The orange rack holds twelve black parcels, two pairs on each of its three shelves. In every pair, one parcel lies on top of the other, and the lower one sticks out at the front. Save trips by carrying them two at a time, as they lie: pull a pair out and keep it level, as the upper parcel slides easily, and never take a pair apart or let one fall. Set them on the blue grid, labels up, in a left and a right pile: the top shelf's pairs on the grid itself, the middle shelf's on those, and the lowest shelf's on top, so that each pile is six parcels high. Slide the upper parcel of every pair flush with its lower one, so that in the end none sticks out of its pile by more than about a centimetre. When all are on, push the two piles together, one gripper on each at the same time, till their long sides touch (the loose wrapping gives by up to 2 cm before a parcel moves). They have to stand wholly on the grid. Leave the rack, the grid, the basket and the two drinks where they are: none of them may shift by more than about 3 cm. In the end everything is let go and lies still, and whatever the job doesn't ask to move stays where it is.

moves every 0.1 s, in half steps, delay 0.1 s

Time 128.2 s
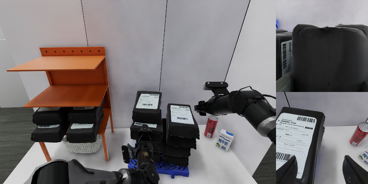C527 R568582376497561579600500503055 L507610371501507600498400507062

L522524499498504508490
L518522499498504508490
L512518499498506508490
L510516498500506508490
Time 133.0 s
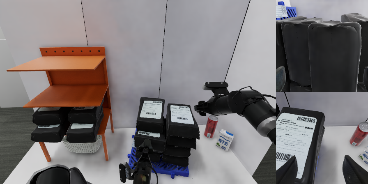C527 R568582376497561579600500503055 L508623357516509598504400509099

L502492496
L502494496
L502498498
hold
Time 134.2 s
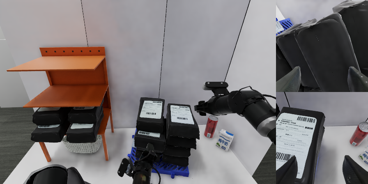C527 R568582376497561579600500503055 L509623357518510598547412501059

R451502528500486496500 L500498500524510637500
R428504539500480494500 L500498500522510623500
R420512546500478492500 L500498502519508609500
R420512548500478492500 L500498502518506597500
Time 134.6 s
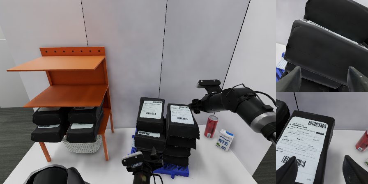C527 R559582381491561579599498512055 L508623357518511598595473486058

R418510550502480492500 L503498512515504563500
R418508550502482494500 L509496522513502531500
R418508548502482494500 L513494533510500508500
R444508536500488496500 L509498526506498502500
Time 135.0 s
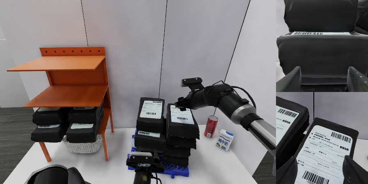C527 R548583387485561578597495522055 L510623357519510598598500481058

R442510533500490498500 L503500530504496500500
R434510537500488500500 L500504536504496500500
R420512542498486502500 L504504540
R443514531498490500500 L503506530
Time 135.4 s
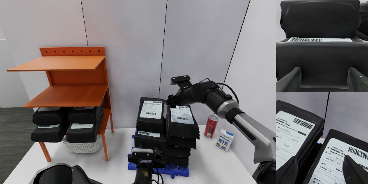C527 R537583394480560578596495529055 L511622362518507598598500482058

R441518529496492502500 L501506532502498502500
R435522531496492506500 L498508536504498502500
R426524535494492508500 L498508540
R439524527494492506500 L498508534
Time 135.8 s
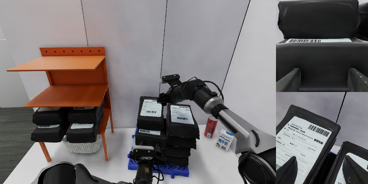C527 R529584399476560577594496533055 L511622365519506598598501481058

R449528522494494504500 L499508530
R457530518496494502500 L499508528502498500500
R463530516496494502500 L497508526
R467528515498494502500 L497508524
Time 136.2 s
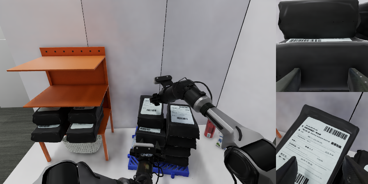C527 R522587403473561575594499535055 L512622369519505598598502481058

R469522513 L497508522
R471518513500494500500 L497508522
R473516511 L497508520
R475514511 L497508520
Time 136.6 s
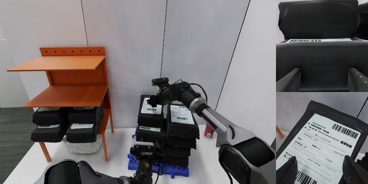C527 R519590404471562573593500537055 L512622370519504598598502481058

R473516511500494500500 L497508520
R476516509 L495508518500496500500
R482512505 L495508516
R484508503 L495508514
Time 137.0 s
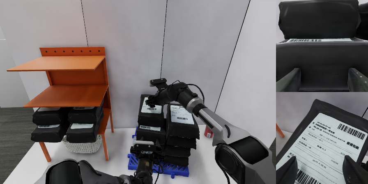C527 R517592406470562573592500538055 L512622372519504598598502481058

R486506503 L495508512
R486506503 L495508512
R486506501 L493506512
R490506502 L494506510
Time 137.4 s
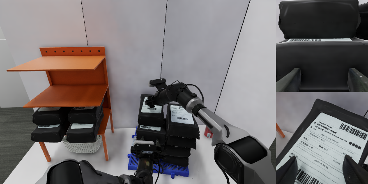C527 R516592406470562573592500539055 L512622372519504598598501481058

R494502502 L494506508
L496504504
hold
hold
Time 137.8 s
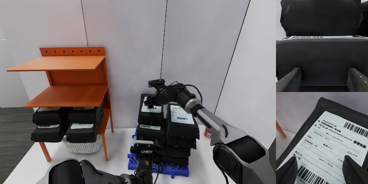C527 R515593406469562573592500539055 L512623373518504598598502482058

hold
R500524500500498500500
R500548498500494500500
R502554498
R504538498
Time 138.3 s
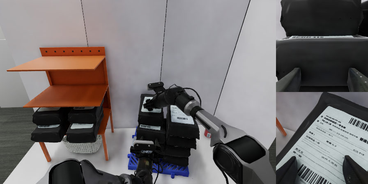C527 R514597406467561572591500542055 L512623373518504598598502482058

R508526496
R510524494494502498500
R510524494492502498500
R510524494492502498500
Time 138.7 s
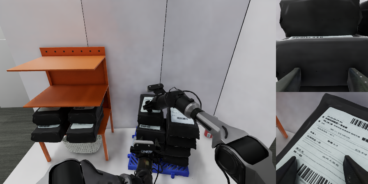C527 R513597407466558573590500543055 L511623373518504598598502482058

R510524494492502498500
R510524494492502498500
R507522480492502498500
R502522466492502498500
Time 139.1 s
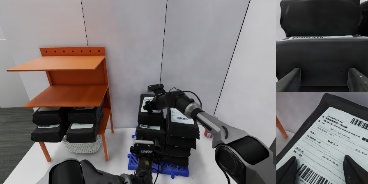C527 R514597406466558574590500543055 L511623373518504598598502482058

R494520456492502498500
R490520454494502496500
R484520449494500496500
R480520449494498496500
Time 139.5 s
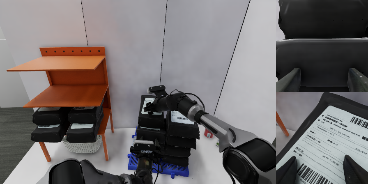C527 R514597400467558574592501540055 L511623373518504598598502482058

R482520455494498496500
R486520463494498496500
R489518475494498496500
R491516484494498496500
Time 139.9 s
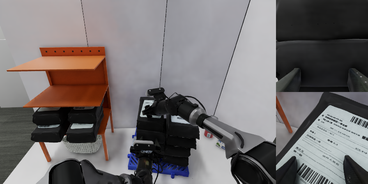C527 R513597396467558574591501540055 L511623373518504598598502482058

R493512488494498496500
R493508488494498496500
R493504488494498496500
R492500490494498496500
R492496492
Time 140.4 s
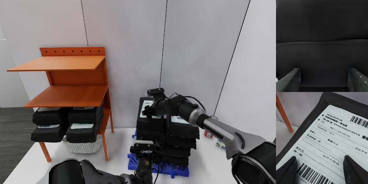C527 R513597395467560573591501540055 L511623373518504598598502482058

R492494492
R492488496
R492480498
R492456498
